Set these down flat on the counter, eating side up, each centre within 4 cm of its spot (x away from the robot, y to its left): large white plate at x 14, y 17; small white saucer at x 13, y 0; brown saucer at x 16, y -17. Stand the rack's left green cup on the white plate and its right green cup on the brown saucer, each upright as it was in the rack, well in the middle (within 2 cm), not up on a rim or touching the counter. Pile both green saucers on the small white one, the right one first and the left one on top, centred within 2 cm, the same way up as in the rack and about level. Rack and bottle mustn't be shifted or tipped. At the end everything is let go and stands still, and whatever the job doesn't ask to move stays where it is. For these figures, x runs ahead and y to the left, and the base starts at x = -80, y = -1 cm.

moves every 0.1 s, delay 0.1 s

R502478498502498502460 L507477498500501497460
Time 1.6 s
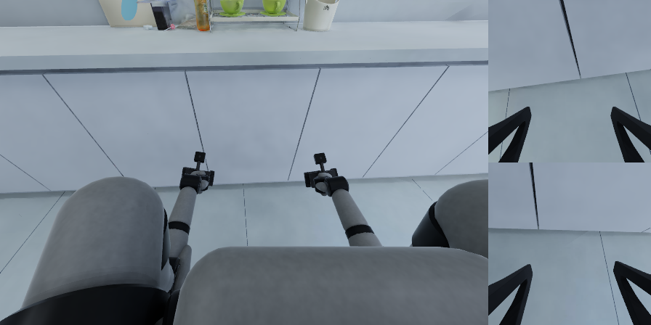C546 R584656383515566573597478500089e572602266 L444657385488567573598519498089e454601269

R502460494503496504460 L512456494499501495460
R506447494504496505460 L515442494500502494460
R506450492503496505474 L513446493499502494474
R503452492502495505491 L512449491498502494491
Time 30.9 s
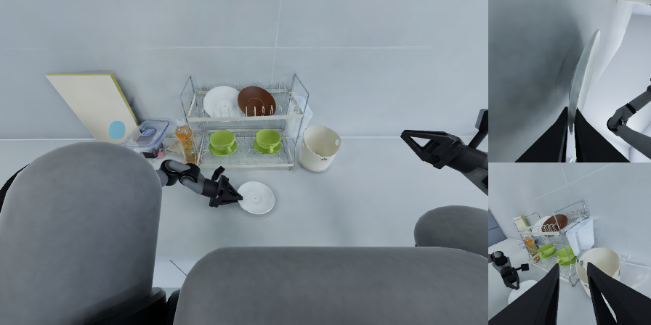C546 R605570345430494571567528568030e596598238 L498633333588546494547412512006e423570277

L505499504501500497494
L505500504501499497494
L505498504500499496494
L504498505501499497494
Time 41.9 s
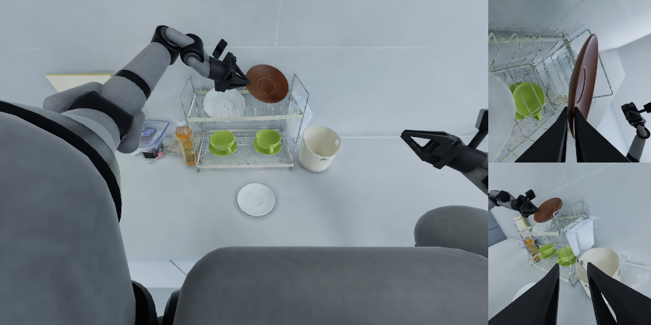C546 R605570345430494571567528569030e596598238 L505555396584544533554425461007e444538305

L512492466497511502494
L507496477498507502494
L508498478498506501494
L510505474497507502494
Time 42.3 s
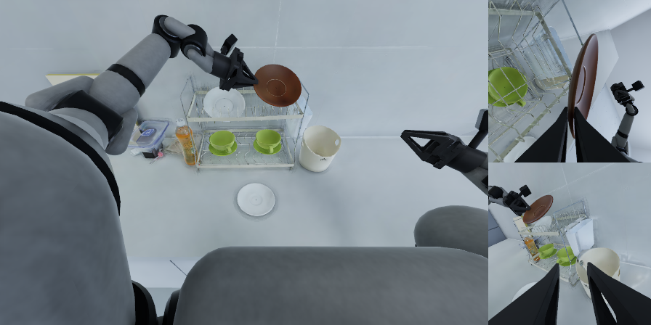C546 R605570345430494571567528569030e596598238 L510553385587546520550425457007e441537303

L513509468496509502494
L509506477497506501494
L507509479497505501494
L509513475497505502494
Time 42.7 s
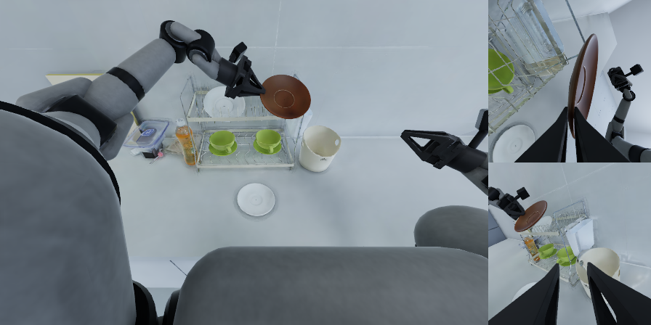C546 R605570345430494571567528569030e596598238 L515556374587549510548424455007e439537301

L513515470496506502494
L509510480497504501494
L507511483497502501494e494492494
L509514480497502501494e493491493
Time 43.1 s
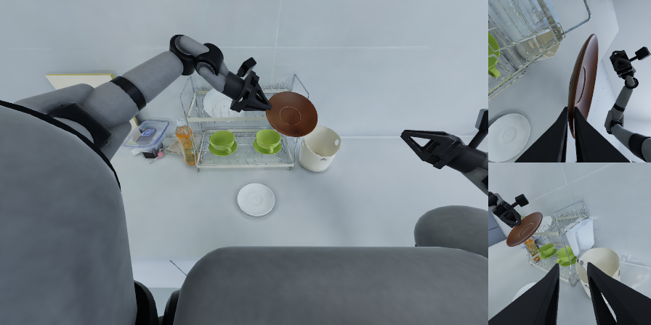C546 R605570345430494571567528568030e596598238 L519564365585552501547423456007e436538299

L512516473497504501494
L509506483498503500494
L508511485498501500494
L510519483497501501494
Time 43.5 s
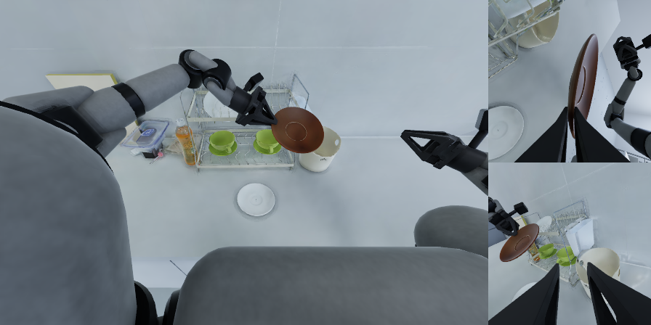C546 R605570345430494571567528569030e596598238 L523570356584554495547423457007e434538297

L513525476495502501494e498498496
L509517484496501500494e499494497
L508514489497500500494
L511513493498498499494
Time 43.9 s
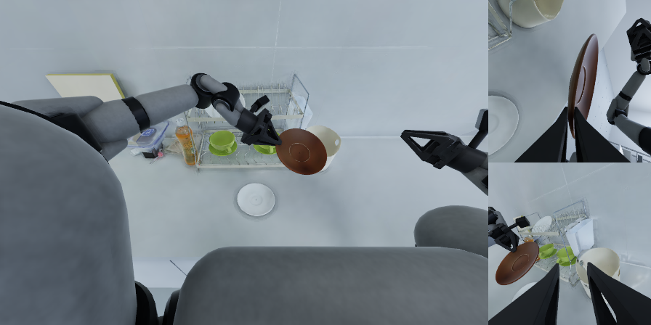C546 R605570345430494571567528569030e596598238 L527582348583555490548421462007e434539296

L514525486496499500494
L510520487496500500494
L510520493496499500494e505504502
L512524496496498500494e508505504
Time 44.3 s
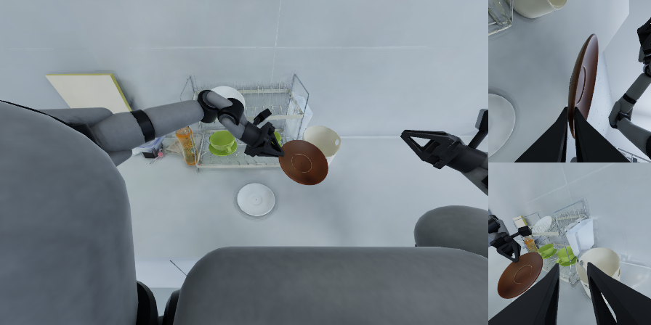C546 R605570345430494571567528569030e596598238 L529591344582556489550420467007e434543296

L514529497496497500494
L510520498497497500494
L509523500496497500494
L509529503495496501494
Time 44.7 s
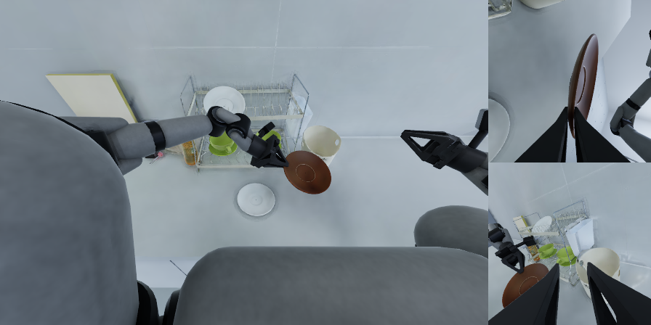C546 R605570345430494571567528569030e596598238 L534601342582555488551418473007e437547298

L512534504495495501494
L510523501496497501494
L509523501496496501494
L509527504496495501494
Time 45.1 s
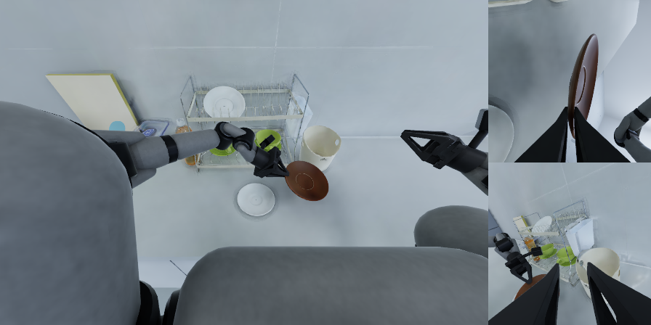C546 R605570345430494571567528569030e596598238 L537613343582557489555418481007e441553299

L510529505496495500494e515511505
L508518501498498500494e511504504
L507512501499498500494
L507509505499498500494
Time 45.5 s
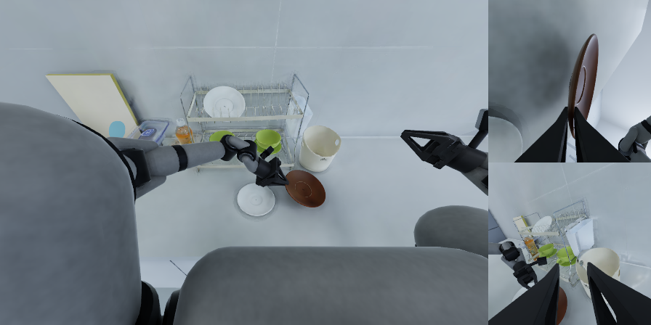C546 R605570345430494571567528569030e596598238 L539624343581558491557419489007e446557300

L506512505498498500494
L505511502
L504505503500499499494
L504501503
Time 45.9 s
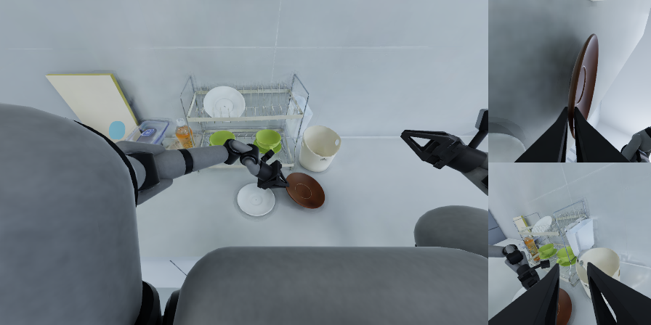C546 R605570345430494571567528569030e596598238 L540629344580559491558419492007e448560301

L503502504
L502503503
L502503503
L503503503
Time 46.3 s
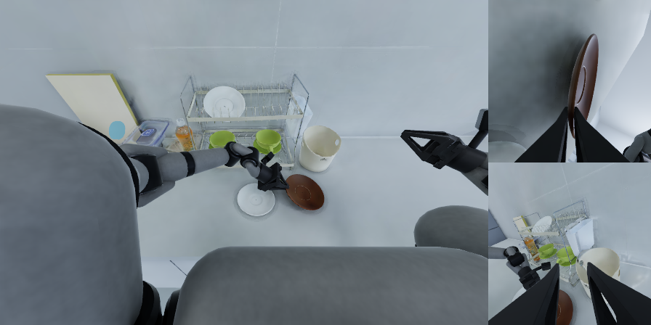C546 R605570345430494571567528569030e596598238 L540632344580559492558419492007e449561301

L503500503
L502498502
L501497502
L501497502
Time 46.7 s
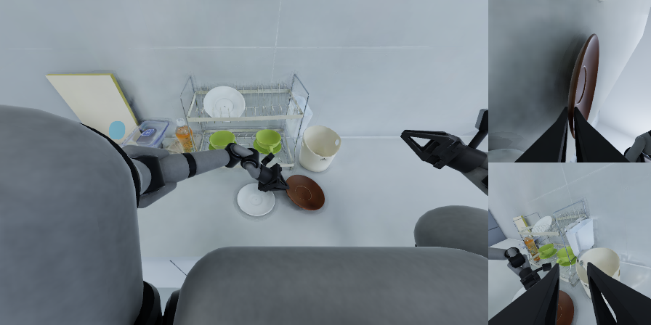C546 R605570345430494571567528569030e596598238 L541633345581558492558419492007e450562301

L501497502
L501497502
L501497502
L501497501
L501498501
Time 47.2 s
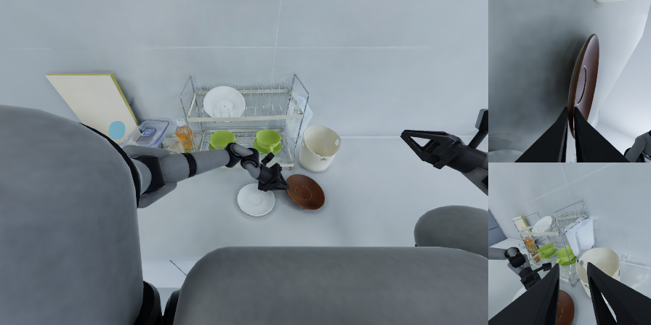C546 R605570345430494571567528569030e596598238 L541632345581558492557419492007e450562301

hold
hold
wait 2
L499499500500499500528
L500499500500499500529
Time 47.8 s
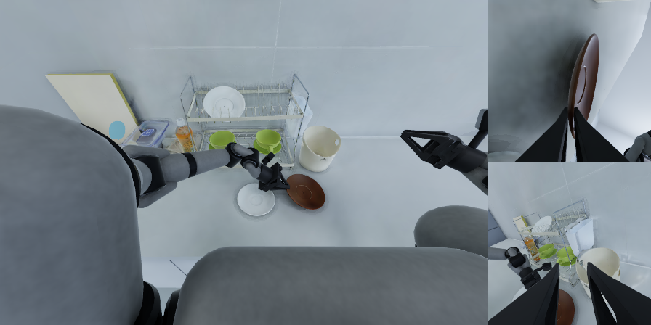C546 R605570345430494571567528569030e596598238 L541632345581558492557418492009e450562301

L498500500500500501523
L499500499500500501505
hold
hold
